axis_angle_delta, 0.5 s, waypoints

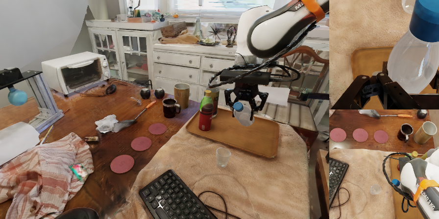R 417 -73 167, -14 14 -98, 99 -8 -15, 53. Camera 378 525 532, 45 -72 -53, -85 -52 -2

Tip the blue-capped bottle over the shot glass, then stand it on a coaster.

position: 0.5 1.3 -1.8; rotation: -0.94 0.31 0.16 25.7; gripper: 1.3
